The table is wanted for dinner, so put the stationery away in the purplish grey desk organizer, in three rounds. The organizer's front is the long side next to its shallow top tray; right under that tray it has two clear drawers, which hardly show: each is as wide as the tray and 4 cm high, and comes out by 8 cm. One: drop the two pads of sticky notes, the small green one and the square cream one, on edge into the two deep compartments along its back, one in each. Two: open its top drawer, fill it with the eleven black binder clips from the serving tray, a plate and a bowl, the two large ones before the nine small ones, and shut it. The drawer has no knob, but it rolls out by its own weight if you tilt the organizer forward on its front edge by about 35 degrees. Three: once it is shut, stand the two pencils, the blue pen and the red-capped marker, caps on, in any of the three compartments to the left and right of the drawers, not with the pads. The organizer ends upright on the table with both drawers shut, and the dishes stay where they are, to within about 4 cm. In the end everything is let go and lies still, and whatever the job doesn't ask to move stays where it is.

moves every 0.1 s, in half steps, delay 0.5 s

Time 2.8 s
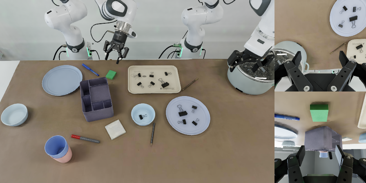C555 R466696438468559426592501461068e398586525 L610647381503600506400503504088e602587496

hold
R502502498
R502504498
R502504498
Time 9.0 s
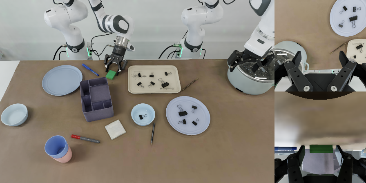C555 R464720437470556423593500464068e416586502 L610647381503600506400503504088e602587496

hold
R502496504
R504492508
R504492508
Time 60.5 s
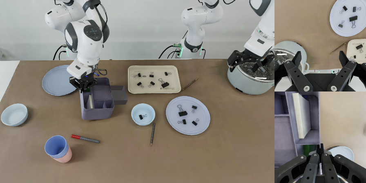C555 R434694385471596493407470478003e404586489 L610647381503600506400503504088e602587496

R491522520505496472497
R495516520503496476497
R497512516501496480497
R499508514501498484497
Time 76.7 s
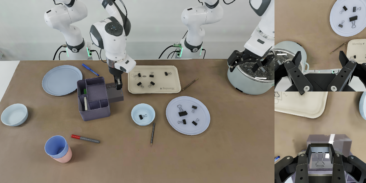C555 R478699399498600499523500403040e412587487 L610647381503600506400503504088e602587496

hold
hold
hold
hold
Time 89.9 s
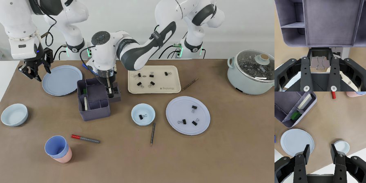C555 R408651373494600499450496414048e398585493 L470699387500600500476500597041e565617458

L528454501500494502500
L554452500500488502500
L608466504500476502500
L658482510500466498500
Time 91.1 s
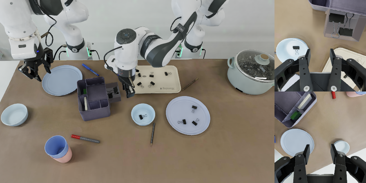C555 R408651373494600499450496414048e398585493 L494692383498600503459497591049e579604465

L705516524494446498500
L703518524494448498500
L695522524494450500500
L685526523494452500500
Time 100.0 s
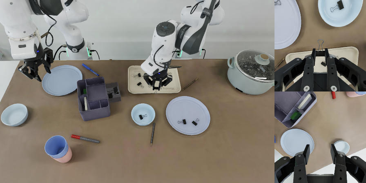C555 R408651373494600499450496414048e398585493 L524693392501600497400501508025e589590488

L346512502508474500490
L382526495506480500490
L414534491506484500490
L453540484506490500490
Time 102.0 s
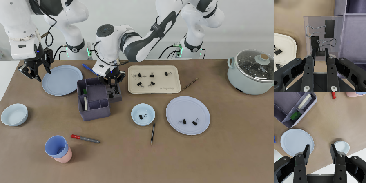C555 R408651373494600499450496414048e398585493 L472702401501600500403501477025e568607467

L496498496
L498498496
hold
hold
hold
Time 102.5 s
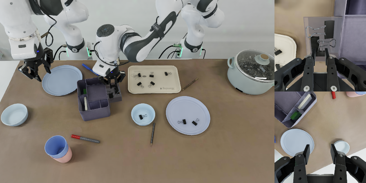C555 R408651373494600499450496414048e398585493 L472701400500600499403500477025e568607467

hold
hold
L502500504
L502500504
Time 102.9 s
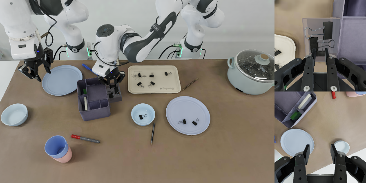C555 R408651373494600499450496414048e398585493 L471701399500600499403500476025e568608467

L502500504
hold
hold
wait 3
L502500500502500500514
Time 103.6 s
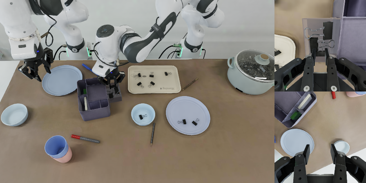C555 R408651373494600499450496414048e398585493 L472701399500600500403500476025e568608467

L502500500502500500509
L500484500500500500509
L498468500
L506442496500504500500
L516422493
L555432476500516500500
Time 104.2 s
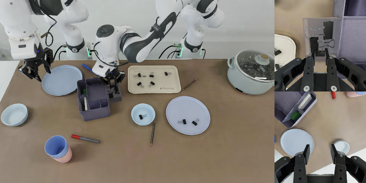C555 R408651373494600499450496414048e398585493 L472701400500600500403500476028e568608467

L590450461500528500500
L626476449502538502500
L648498444504544502500
L660514446504546502514
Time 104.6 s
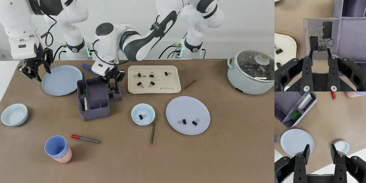C555 R408651373494600499450496414048e398585493 L472698399500600500403500476033e569607467

L658520448502546504514
L652524452502546504513
L650526454500548504500
L648526454500548506500
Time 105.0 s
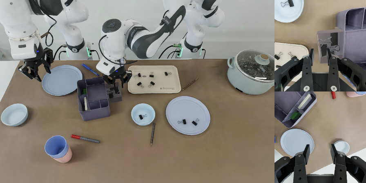C555 R408651373494600499450496414048e398585493 L483691390502600499401501489033e574605467

L646528450500548506500
L648528448500546506500
L646528446500546504500
L644530446498546506500
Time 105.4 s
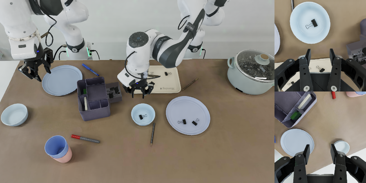C555 R408651373494600499450496414048e398585493 L508694378502600501401502512048e583602467

L640532441498546506500
L630534443498544506500
L620534443500542506500
L598532450500536506500
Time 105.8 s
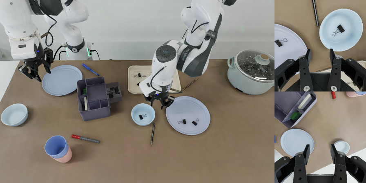C555 R408651373494600499450496414048e398585493 L531699367502600501407502536048e591601465

L578526453498530506500
L550518460498522504500
L531512467496518504500
L513506476496512502500
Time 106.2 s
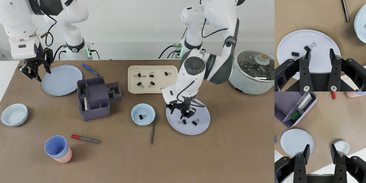C555 R408651373494600499450496414048e398585493 L554703358502600501417501556048e597601463

L505502482496508502500
L501500486496506502500
L500500488
L500500488
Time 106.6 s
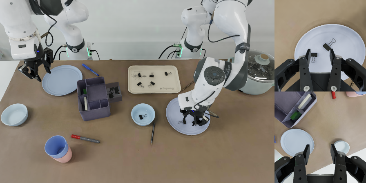C555 R408651373494600499450496414048e398585493 L567707353501600502426499567048e602603461

L500500488
L500502490
L500502494
L498502496
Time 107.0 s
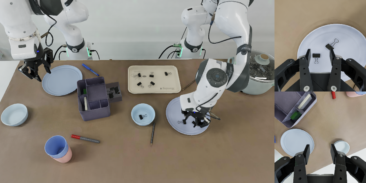C555 R408651373494600499450496414048e398585493 L568707352500600502427499569048e602604460

L496502500
L496500502
L496500502
hold
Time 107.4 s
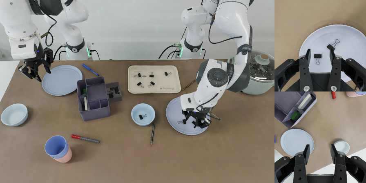C555 R408651373494600499450496414048e398585493 L568707351500600500429500570048e602604460

hold
hold
L508502508
L517506517
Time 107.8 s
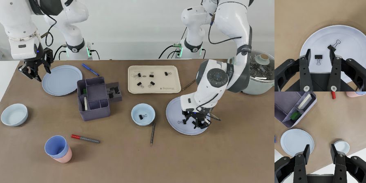C555 R408651373494600499450496414048e398585493 L568707350500600500429500571048e602604459

L541514534
L562524552
L562534556
L556538556
L534536547
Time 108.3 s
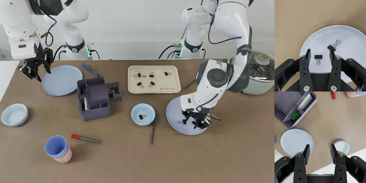C555 R408651373494600499450496414048e398585493 L569707350500600500429500570048e602604460

L517536539
L507530530
L507526524
L507516520
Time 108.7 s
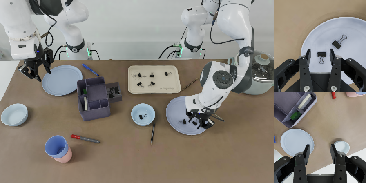C555 R408651373494600499450496414048e398585493 L575712352499600500429499570048e604604460

L507510516
L505506514
L505504514
L505504514
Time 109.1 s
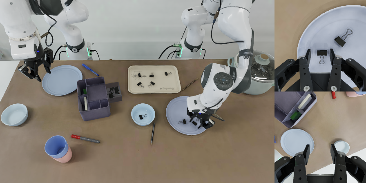C555 R408651373494600499450496414048e398585493 L577718355499600500429499570048e605603461

L505504514
L506502512
L506500512
L506500512500500496460
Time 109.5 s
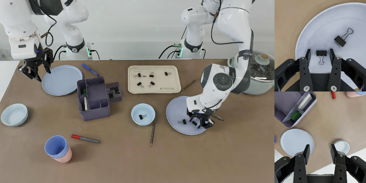C555 R408651373494600499450496414048e398585493 L577719356498600500429499570048e605603461

L506500510500498496460
L506500508500498498460
L502502506502498498472
L502502502502498500476
L502502500502498500476
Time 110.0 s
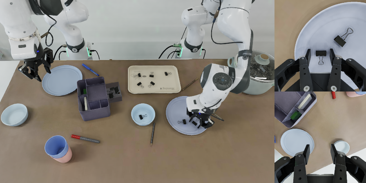C555 R408651373494600499450496414048e398585493 L577720357499600500429499570047e605603461

L500502500502498500476
hold
hold
hold
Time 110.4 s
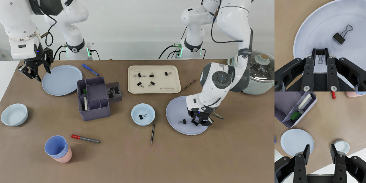C555 R408651373494600499450496414048e398585493 L578719358500600500429500571024e605602462

hold
hold
hold
hold
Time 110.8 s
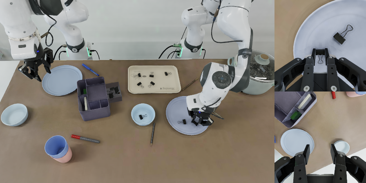C555 R408651373494600499450496414048e398585493 L578719358500600500429500570024e605602462

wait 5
L498486498
L498470498
L474440503500492500490
L450410506498486500490
L405398516496474500490
L369396529496466502490
L340408540496460502490
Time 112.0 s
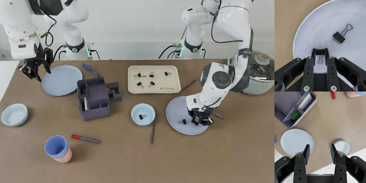C555 R408651373494600499450496414048e398585493 L578719358500600501429499570024e605602463

L328420543496456504490
L328430543498454504490
L330436541498454506490
L332440542498454506490
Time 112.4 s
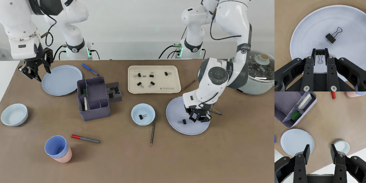C555 R408651373494600499450496414048e398585493 L572712360501600502423500564024e603600465

L330444539498454508490
L328448539500454506490
L326452537500454506490
L323458535500454506490
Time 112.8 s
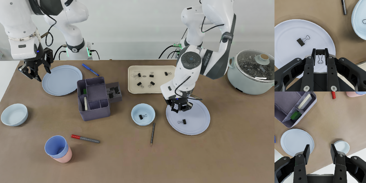C555 R408651373494600499450496414048e398585493 L547703368503600501411502545024e595598469

L321466531500454506490
L323476527500454506490
L325482523500456504490
L341488518500460504490
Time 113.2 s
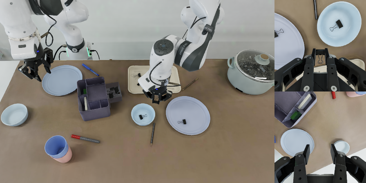C555 R408651373494600499450496414048e398585493 L524697376503600500403503522024e588598470

L355494512500464504490
L390508504500474504490
L418518497500482504490
L448528490500490502490
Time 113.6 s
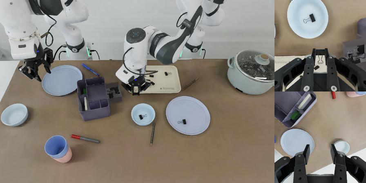C555 R408651373494600499450496414048e398585493 L499692384502600500400502497024e580601469

L468532487
L479528485
L478522487
L478510487496500506490
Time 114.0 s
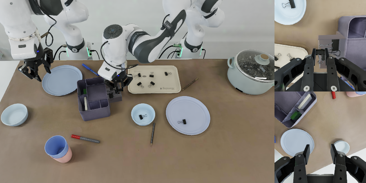C555 R408651373494600499450496414048e398585493 L480694389501600501402501480024e571608465

L476504489494500506490
L480496489494500504490
L484494489494502504490
L488492490494502504490
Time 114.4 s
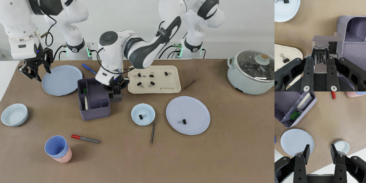C555 R408651373494600499450496414048e398585493 L478700389502600502403503476024e568611462

L488494488496502504490
L488494490496502504490
L486494491496502504490
L484492493496502504490
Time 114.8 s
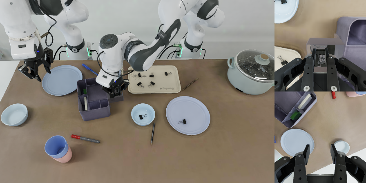C555 R408651373494600499450496414048e398585493 L478702388502600502403502476024e568612462

L484492493496502506490
L484492493496502506490
L484492493496502506490
L486494497
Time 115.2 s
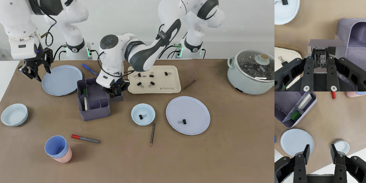C555 R408651373494600499450496414048e398585493 L478702387502600502403503475024e568612461

L490494500
L494494502
L498494502
L500494502
L502494502
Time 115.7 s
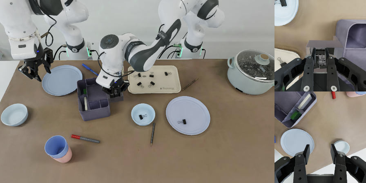C555 R408651373494600499450496414048e398585493 L477702386501600501403501475024e568612461

L502494502
L502494504
L502496504
hold
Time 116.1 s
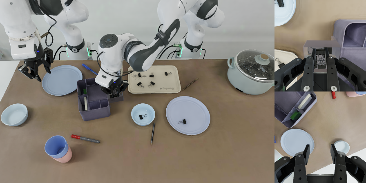C555 R408651373494600499450496414048e398585493 L476702386500600500403500476024e567612462

L502502504
L502502502
L502502502
L502502502
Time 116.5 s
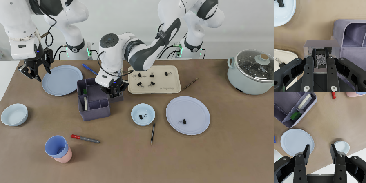C555 R408651373494600499450496414048e398585493 L476701386499600500403499476024e567612462

L502502502
L502502502
L502502502
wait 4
L500502500500500500514
L500502500500500498509
L500484500500500498509
L500466500
L502442508498496500500
L505422518498492500500
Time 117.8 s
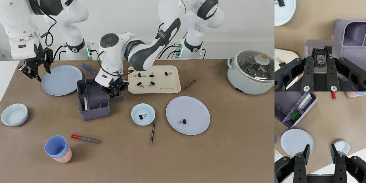C555 R408651373494600499450496414048e398585493 L476701387500600500403500476024e568612462

L518434561498478502500
L532454597500464500500
L551486640498448498514
L564506663496440498514
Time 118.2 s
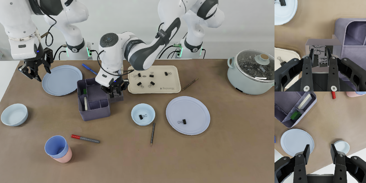C555 R408651373494600499450496414048e398585493 L477700387501600501403501476033e568611463

L568538659494440500513
L570564647494444500500
L560580612494456500500
L545586584494466500500
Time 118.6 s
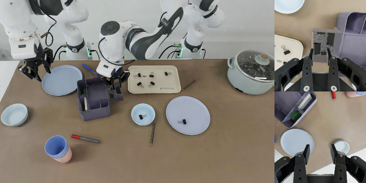C555 R408651373494600499450496414048e398585493 L478691395500600502406501467034e571605469

L526568553496476502500
L511550534496482504500
L499524518496488504500
L494506510496492504500
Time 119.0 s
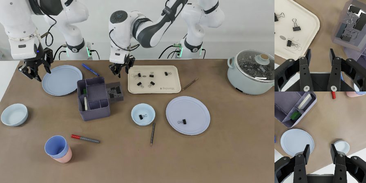C555 R408651373494600499450496414048e398585493 L486696417501600502418502443047e577594483

L490494504496494504500
L488490504496494504500
L488490504496494504500
L488492504496494504500
